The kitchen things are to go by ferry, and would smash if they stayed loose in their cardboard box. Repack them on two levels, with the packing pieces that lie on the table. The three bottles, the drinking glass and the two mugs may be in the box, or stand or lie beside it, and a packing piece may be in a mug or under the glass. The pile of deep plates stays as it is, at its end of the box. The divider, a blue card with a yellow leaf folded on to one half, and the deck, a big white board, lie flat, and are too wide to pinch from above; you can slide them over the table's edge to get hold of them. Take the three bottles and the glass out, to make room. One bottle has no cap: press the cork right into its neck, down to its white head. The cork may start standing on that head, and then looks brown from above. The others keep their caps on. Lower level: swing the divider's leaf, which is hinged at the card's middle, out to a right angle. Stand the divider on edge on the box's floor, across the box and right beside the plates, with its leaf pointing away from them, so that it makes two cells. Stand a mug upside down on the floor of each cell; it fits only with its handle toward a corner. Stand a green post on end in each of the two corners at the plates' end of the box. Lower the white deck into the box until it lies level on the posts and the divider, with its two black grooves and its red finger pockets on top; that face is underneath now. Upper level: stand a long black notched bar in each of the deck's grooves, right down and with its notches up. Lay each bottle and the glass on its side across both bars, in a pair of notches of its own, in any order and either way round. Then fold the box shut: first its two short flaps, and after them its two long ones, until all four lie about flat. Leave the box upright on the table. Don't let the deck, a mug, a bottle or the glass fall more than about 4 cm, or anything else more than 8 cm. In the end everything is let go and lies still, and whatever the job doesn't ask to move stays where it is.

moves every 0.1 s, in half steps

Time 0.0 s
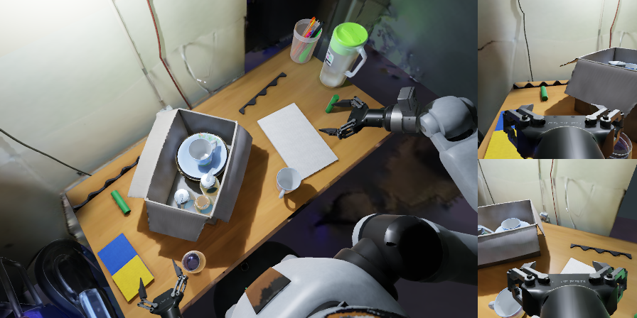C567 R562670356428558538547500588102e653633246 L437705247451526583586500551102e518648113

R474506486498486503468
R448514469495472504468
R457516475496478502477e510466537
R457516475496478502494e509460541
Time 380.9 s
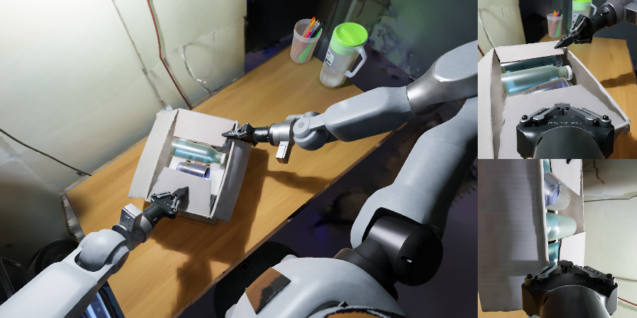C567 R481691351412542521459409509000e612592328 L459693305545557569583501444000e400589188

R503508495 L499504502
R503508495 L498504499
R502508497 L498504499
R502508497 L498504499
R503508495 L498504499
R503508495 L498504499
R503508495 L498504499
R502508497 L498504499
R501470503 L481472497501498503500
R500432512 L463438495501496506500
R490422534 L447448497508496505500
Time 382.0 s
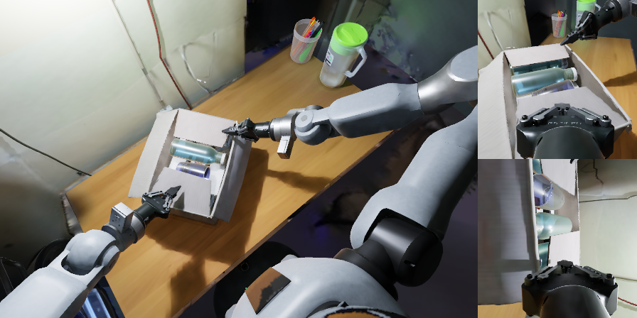C567 R482684352412544520458410510000e615590326 L453686304542557570584504446000e401587183

R487442546 L440480490510498504500
R490456553e507494493 L430502486507496504500
R489454555e503496495 L433480490513496499500
R488454559 L437468483518498490500
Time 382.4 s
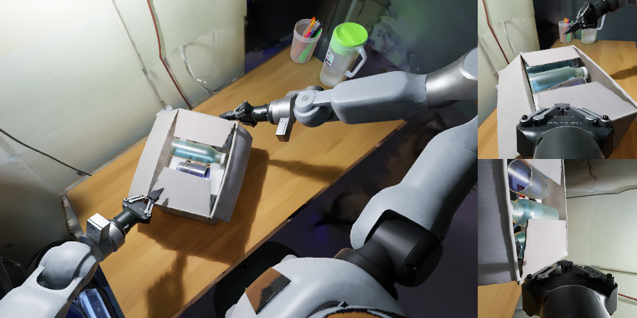C567 R480676361412543520458410510000e616588324 L441684301541552575585507448000e401590172

R489458557 L438466482518498490500
R488456559 L439470480519498486500
R486454562 L445470479521500482500e503546450
R488460556 L446484480517498485500e502542463
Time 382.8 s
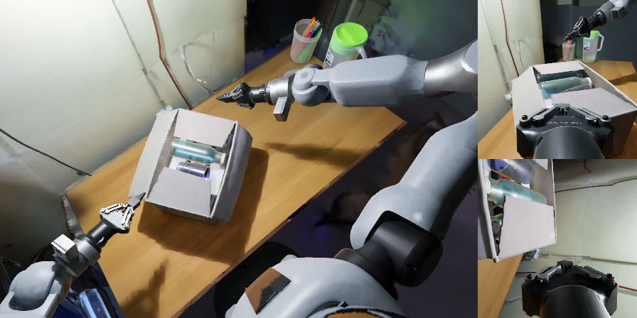C567 R477667373412543520458410510000e613585324 L429679296546537581586504449000e402598162

R493480529 L452512486515496488500
R500498507e504508500 L455538488514496490500
Re506508502 L459552483511496490500
L466554490508496495500
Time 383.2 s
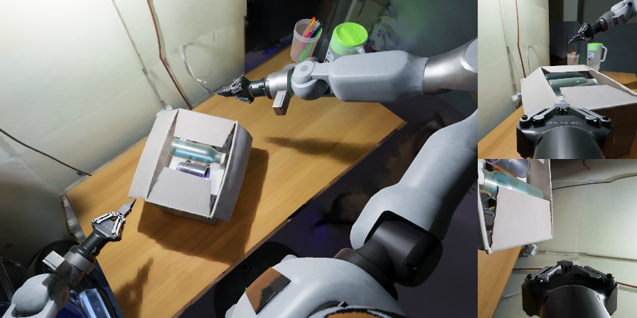C567 R477666375412543520458410509000e613585325 L421686293546526585588502452000e400605164

L473562494505496496500
L476564497505498496500e488548526
L481566504506498499500e489556529
L483562515506496499500
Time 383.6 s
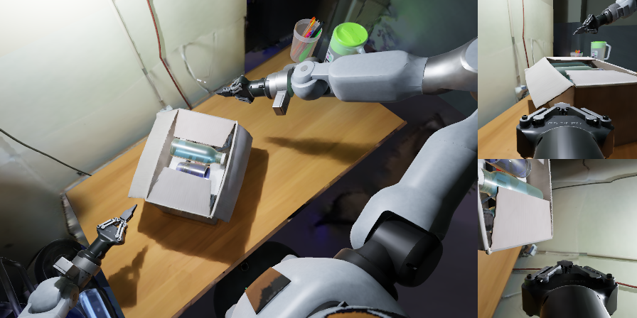C567 R477666375412543520458410509000e613585325 L417700292545522587589501454000e398613170

L490554520
L492528512
L502508523e499520509
L512500534e499518513
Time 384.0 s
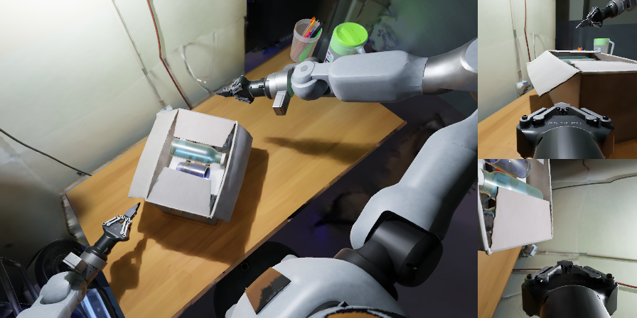C567 R477666375412543520458410510000e613585325 L417707296544522587589501455000e396618177

L516500531
L512502526503500499500
L508500521
L507498519
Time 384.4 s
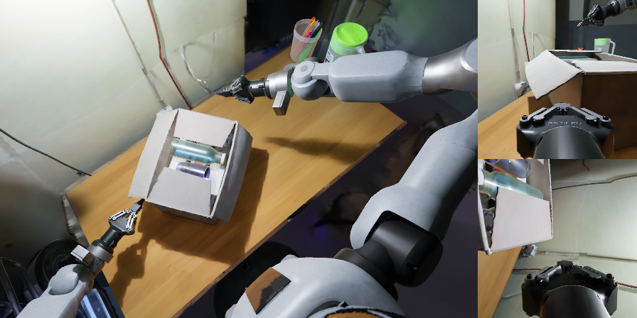C567 R477666375412543520458410510000e613585325 L420708300544521587589501454000e396620180

L506496516
L506496513
L504496512
L505496515
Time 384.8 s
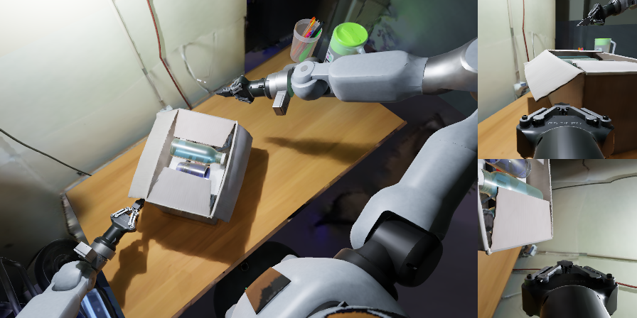C567 R477666375412543520458410510000e613585325 L421709302544521587589501454000e396620182

L505496515
L504496509
L501496506
L500494504
L500494504
L500494504
L501494506
L502494504
L502494504
L500494504
L501494503
L502494504
L502494504
L502494504
L502494504
L502494504
L502494504
L502494504
L502494504
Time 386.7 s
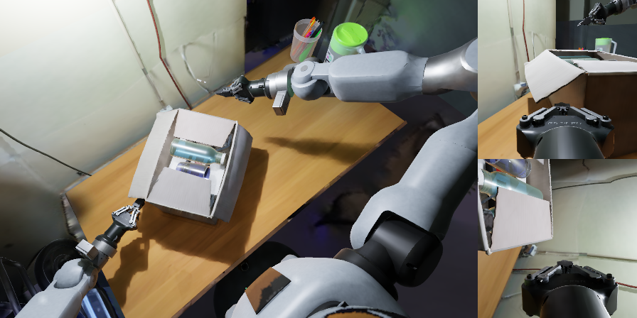C567 R477666375412543520458410510000e613585325 L421709304544521587589501455000e396620183

L501494503
L502496501
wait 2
L470468507499498502500
L439438511497494501500
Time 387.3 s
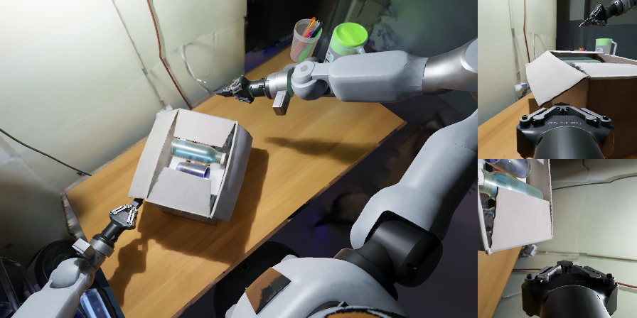C567 R477666375412543520458410510000e613585325 L418705304544522587589500455000e396618181

L441408510495488504500
L461396509492486505500
L507386504493486503500
L541392495492486505500
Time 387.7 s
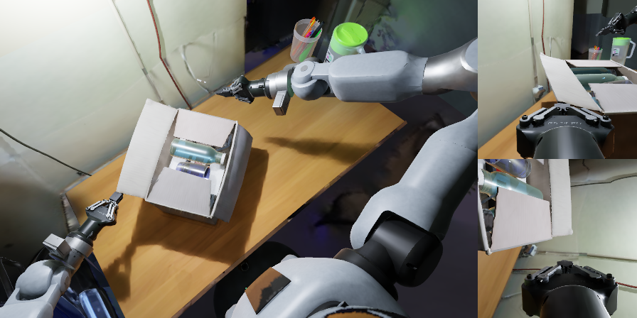C567 R477666375412543520458410510000e613585325 L411688304532532589594501466000e399609167

L570418490496492502500
L585442490497496501500
L582462486496496500500e519510448
L587480487496496500500e515512462
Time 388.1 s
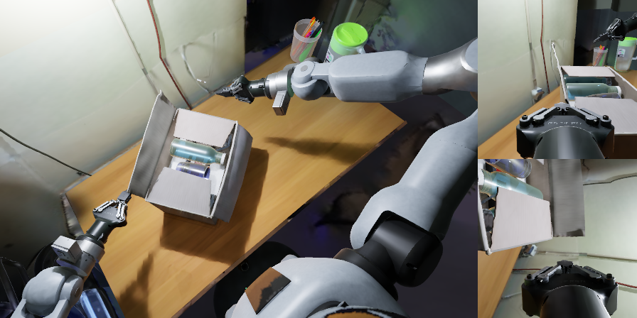C567 R477666375412543520458410510000e613585325 L422679302524536590596501474000e403608154

L587496487494494501500
L583504485494496501500
L561502489
L548514492497502498500
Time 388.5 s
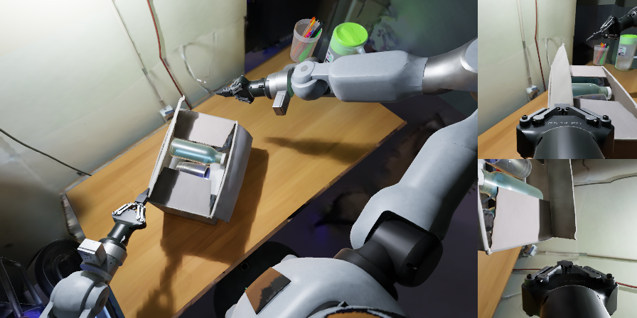C567 R477666375412543520458410510000e613585325 L434679300520538590597502478000e404609152

L536524492
L535528489496500500500
L530526491
L527522491
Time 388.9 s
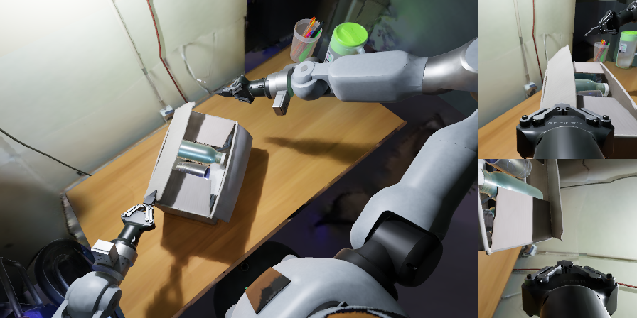C567 R477666375412543520458410510000e613585325 L438682300519539590598502479000e403608154

L523518493496500500500
L520518494
L521518492
L519518493
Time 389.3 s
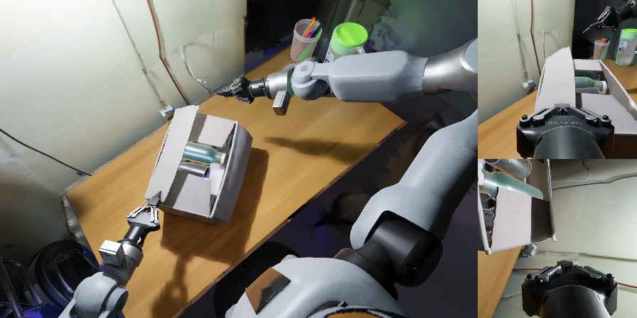C567 R477666375412543520458410510000e613585325 L440685299518540590598502480000e402608156

L519516493
L513512494
L509508494
L506506494
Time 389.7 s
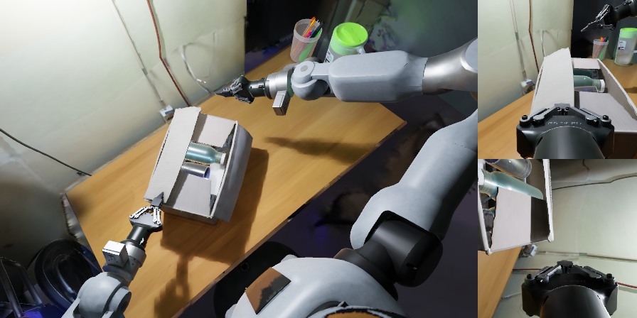C567 R477666375412543520458410510000e613585325 L442686299518541590598502479000e402608157

L506506494
L505506496
L505506496
L504504498
L504504498
L504504498
L504504498
L504504498
L504504498
L502504497
L501502498
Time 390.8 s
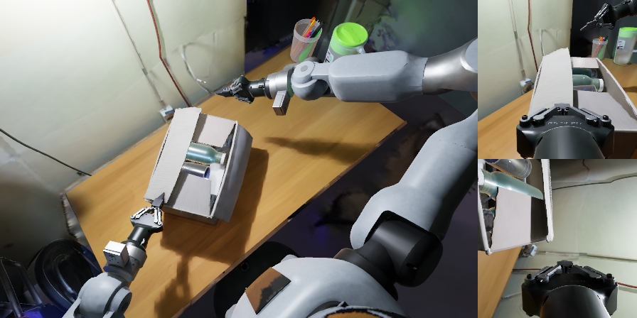C567 R477666375412543520458410510000e613585325 L442686299519541589598501479000e402608157

hold
hold
L501508498
L501514498
L497512501
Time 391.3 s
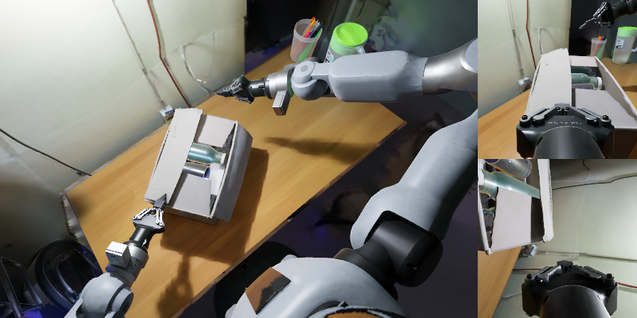C567 R477666375412543520458410510000e613585325 L443688298520541589598501478000e401609157

L494512501
L492514502
L492514502
L492514502
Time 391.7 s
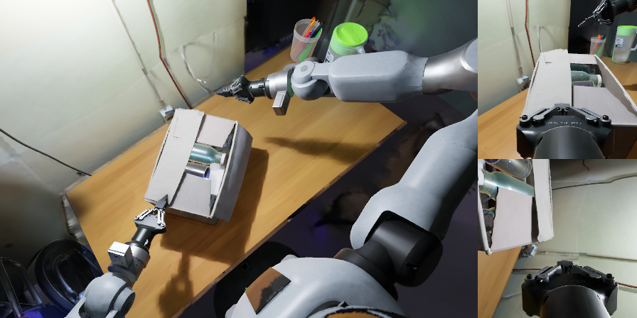C567 R477666375412543520458410510000e613585325 L444690298520541589598501478000e401609159

L490514501
L490512501
L490514501
L490516501
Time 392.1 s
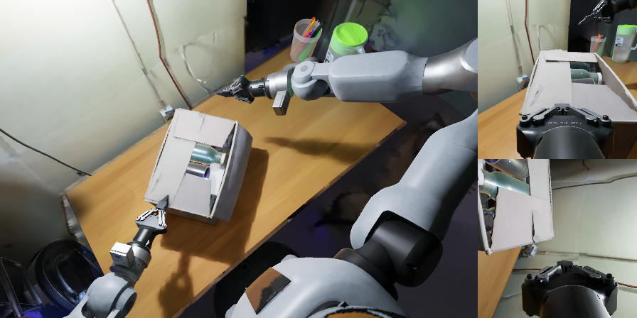C567 R477666375412543520458410510000e613585325 L444692298520540589597501478000e400609161

L490516501
L500500500500500500500
L500500500
hold
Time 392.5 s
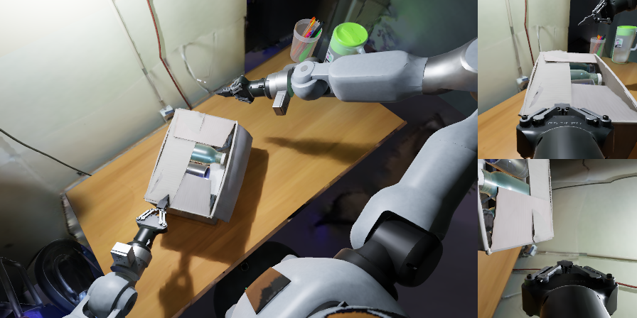C567 R477666375412543520458410510000e613585325 L444692299520540589597501478000e400609160

hold
hold
L508460491499500497500
L518416483500502496500
L545402467504506490500
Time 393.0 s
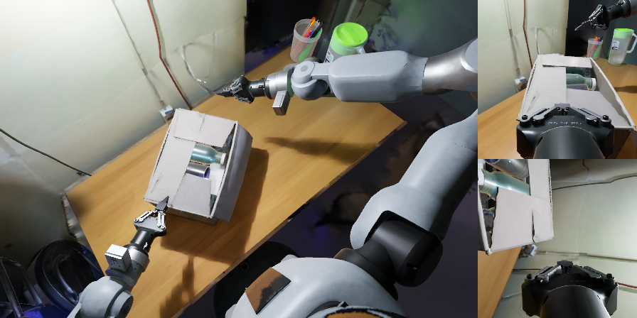C567 R477666375412543520458410510000e613585325 L447683295523541588597498476000e404610152

L567416450502510485500
L568448449502510482500
L559468457504510483500
L551480457501510484500
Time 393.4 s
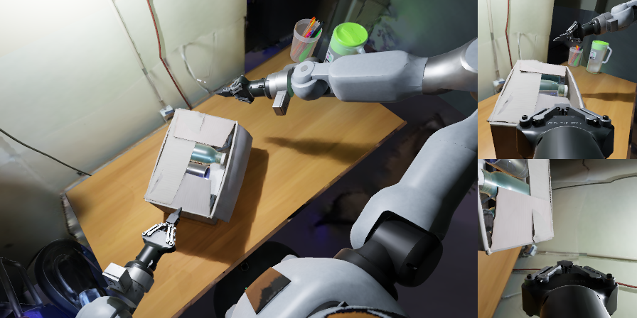C567 R477666375412543520458410510000e613585325 L461675284535538586594485469000e412616136

L528484478501506491500
L521510485503506492500
L528536478503510488500
L530554472499512483500
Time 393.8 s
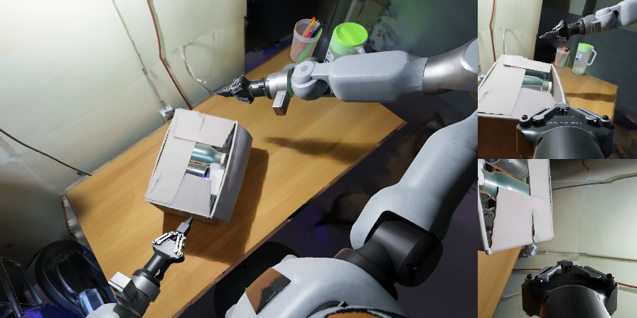C567 R477666375412543520458410510000e613585325 L469678278545534583589477461000e413617135

L514534485499506490500
L506540494501500491500
L516552494503500488500
L516572489500500486500
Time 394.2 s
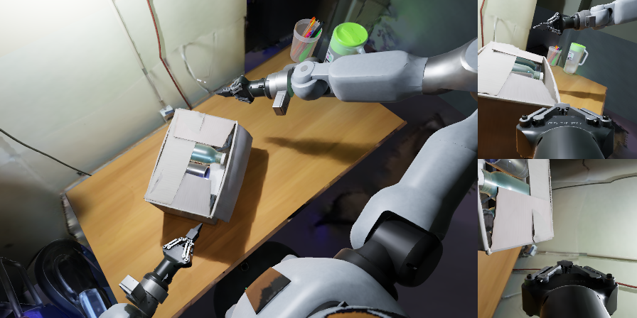C567 R477666375412543520458410510000e613585325 L474688276550529582585469459000e407614145

L506546494500500493500
L504548498500496493500
L511556505500490488500
L514568500499490487500
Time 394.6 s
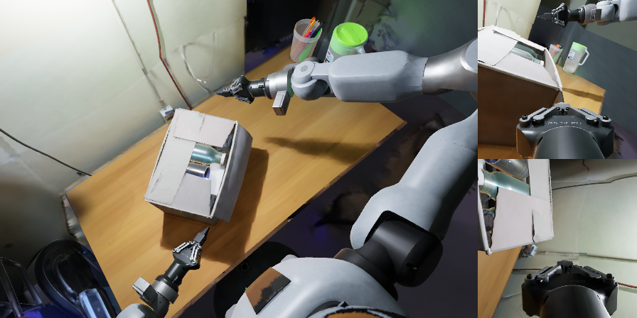C567 R477666375412543520458410510000e613585325 L477699275550525583584461462000e400615160

L507544500501494491500
L502538504500494496500
L501532510502492494500
L503530507502494494500
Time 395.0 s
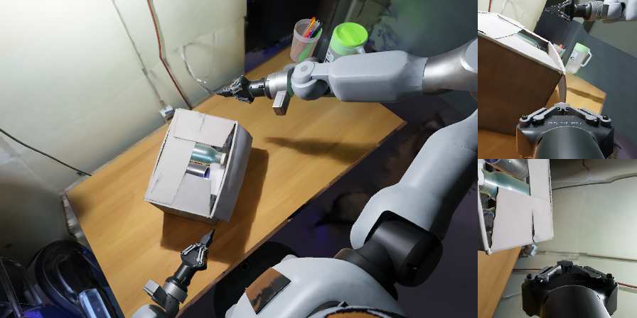C567 R477666375412543520458410510000e613585325 L480707274548523585583456465000e398621171

L498526506502494497500
L496520507501494498500
L497516505501496498500e497512527
L496510507502496497500e498510525
